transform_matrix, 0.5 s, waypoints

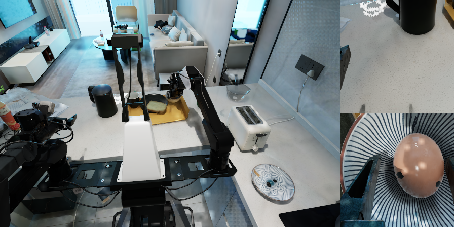R 582 -189 44, 59 15 -79, 25 -97 0, 57. L 148 329 282, 97 -3 -24, -6 -99 -11, 101. Camera -445 -89 777, 75 -6 -65, -8 -100 1
right matrix: 0.767 0.246 0.593 0.582 0.192 -0.969 0.153 -0.189 0.612 -0.004 -0.791 0.044; gripper: 0.057
left matrix: 0.239 -0.056 0.969 0.148 -0.124 -0.992 -0.027 0.329 0.963 -0.114 -0.244 0.282; gripper: 0.101

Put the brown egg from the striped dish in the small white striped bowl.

right matrix: 0.779 0.214 0.589 0.560 0.134 -0.975 0.177 -0.195 0.612 -0.059 -0.789 0.102
